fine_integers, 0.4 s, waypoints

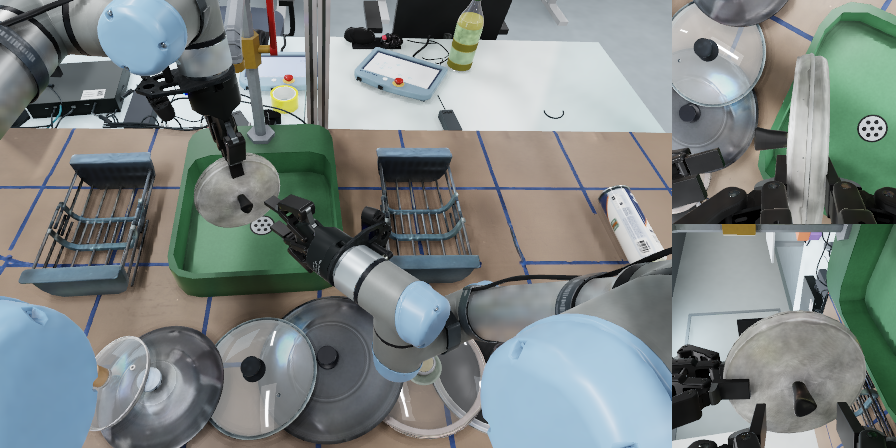R 454 69 300, 71 69 -17, -15 -9 -98, 50. L 525 140 342, -14 -8 -99, 87 47 -16, 23. Camera -11 -5 869, 62 -4 -79, -2 -100 3
45366,6942,29967,-16219,7226,-5519,5006,52526,13980,34171,-15673,-26198,2207,2288

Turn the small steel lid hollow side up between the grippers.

45330,6366,30210,-16189,7218,-5554,5000,55732,14047,31281,-20537,-26421,-5191,14
